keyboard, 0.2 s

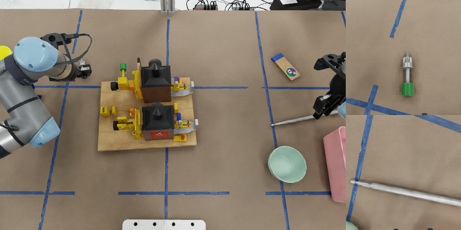R 511 703 266, -3 93 -36, 93 15 33, 41. L -340 717 412, -9 93 34, 97 0 24, 36. Camera 796, 1 94 35, 100 -1 0

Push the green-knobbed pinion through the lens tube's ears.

R> d37 f2 w28 k4 e1 l3 L> x1
